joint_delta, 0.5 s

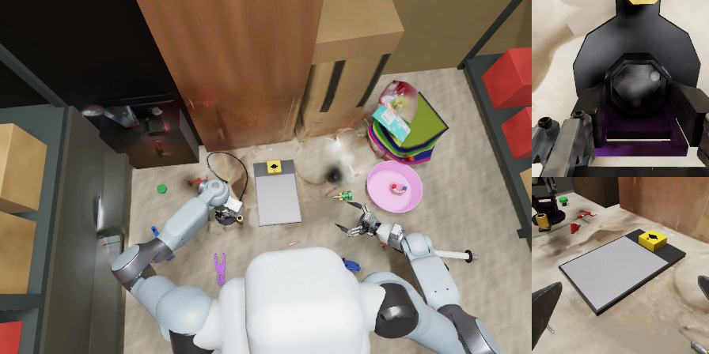R joints -98 44 35 88 30 22 -49, 317 -272 233, 58 73 -35, 79 -62 1, 101. L joints 31 -50 31 -87 39 13 75, 396 197 116, 0 1 -100, -87 49 1, 46. Camera 51 38 1493, 34 -2 -94, -11 -99 -1

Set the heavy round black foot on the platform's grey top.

L445428570518500535510486
